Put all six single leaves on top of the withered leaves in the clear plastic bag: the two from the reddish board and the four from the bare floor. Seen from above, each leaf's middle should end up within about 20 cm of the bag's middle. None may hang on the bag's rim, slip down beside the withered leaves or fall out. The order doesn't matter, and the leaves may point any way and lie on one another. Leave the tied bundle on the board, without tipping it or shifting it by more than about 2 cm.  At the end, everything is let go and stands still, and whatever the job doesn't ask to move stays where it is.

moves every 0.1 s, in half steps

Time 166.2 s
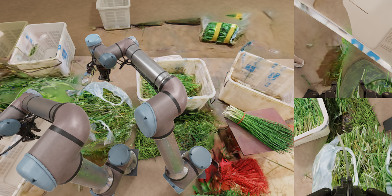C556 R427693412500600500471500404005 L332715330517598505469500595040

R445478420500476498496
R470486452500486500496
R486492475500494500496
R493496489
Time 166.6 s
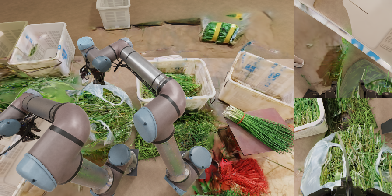C556 R422691405500600500478500402005 L332715330517598505469500595040

R498498494
hold
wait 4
R496510500
R482532501504496502496
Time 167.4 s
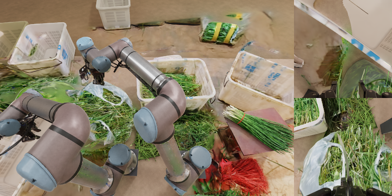C556 R421691404500600500478500402005 L332715330517598505469500595040

R462566503508494503496
R438608501514492505496
R419646494519488507496
R406676484525488508496
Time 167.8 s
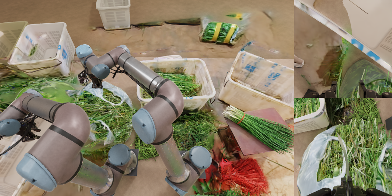C556 R415701404498600505481505402005 L332715330517598505469500595040

R401698470527486510496
R404706456529486510496
R413704445529486512496
R427692436527486512496
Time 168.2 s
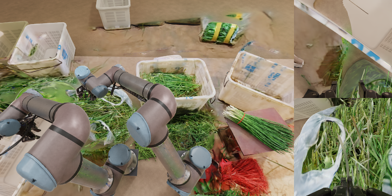C556 R403725400493598516487515402005 L332715330517598505469500595040

R442670432525488512496
R459642437521490510496
R472604450515492507496
R483568467510496505496
